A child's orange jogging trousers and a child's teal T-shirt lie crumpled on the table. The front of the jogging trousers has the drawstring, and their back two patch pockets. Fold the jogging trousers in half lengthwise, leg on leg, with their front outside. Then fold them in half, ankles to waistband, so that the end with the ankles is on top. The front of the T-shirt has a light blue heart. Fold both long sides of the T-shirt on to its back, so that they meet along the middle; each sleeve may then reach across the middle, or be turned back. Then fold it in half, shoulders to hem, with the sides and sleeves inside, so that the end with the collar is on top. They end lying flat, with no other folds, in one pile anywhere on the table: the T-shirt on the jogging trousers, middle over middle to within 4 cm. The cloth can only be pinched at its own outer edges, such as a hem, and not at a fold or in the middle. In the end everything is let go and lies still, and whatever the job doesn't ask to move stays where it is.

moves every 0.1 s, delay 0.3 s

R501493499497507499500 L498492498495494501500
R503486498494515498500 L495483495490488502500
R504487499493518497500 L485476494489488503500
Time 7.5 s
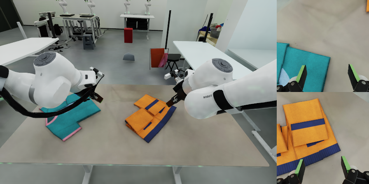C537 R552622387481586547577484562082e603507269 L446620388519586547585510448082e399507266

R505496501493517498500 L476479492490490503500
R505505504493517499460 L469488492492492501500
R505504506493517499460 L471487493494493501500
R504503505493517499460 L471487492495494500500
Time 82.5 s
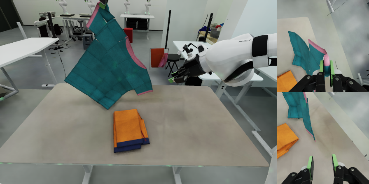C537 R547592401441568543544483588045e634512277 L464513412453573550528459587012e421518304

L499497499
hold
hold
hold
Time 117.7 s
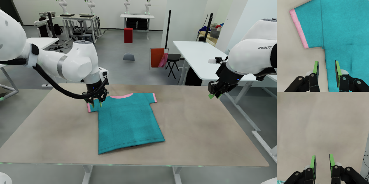C537 R598602376496598518599501517034e609510248 L447633382500600499598500520034e407509286

L502514495
L501511497
L501507499
L501507499
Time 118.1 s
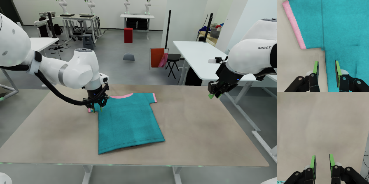C537 R598602376496598518599501517034e609510249 L448639380500600500598500521034e407510288

L501507499
L500507499
L500506499
L500506500
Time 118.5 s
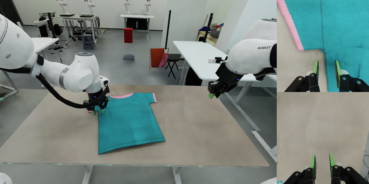C537 R598602376496598518599501517034e609510249 L448642380500600500598500521034e407510290

L500504500
hold
L500501500500499500466
L500501500500499500466
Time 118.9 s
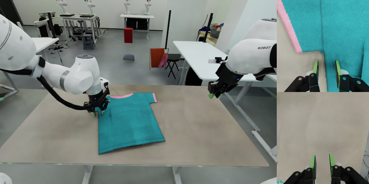C537 R598602376496598518599501517034e609510249 L448644380500600500598500521034e407511292

L499501500500499500469
L499502499500500500479
L502503499500500500487
L502502499500500500488
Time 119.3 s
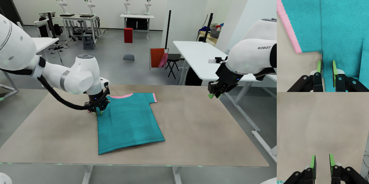C537 R598602376496598518599501517034e609510249 L447643380500600500597500522012e407511292

L501502499500500500488
L501502499
L501502499
L501502499
